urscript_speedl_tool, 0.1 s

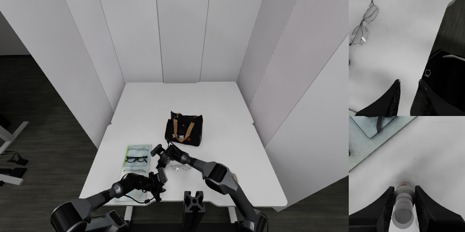R -92 906 463, -28 94 22, 63 1 78, 28. L -79 855 292, 46 87 16, 34 -1 -94, 24. Camera 973, -1 72 69, 100 2 0

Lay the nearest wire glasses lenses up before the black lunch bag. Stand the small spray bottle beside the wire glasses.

speedl(in_tool([0.001, -0.003, 0.004, 0.00, 0.00, 0.00]), a=5) # right
rq_move(197) # right
speedl(in_tool([0.000, 0.000, 0.000, 0.00, 0.00, 0.00]), a=5) # left
rq_move(194) # left
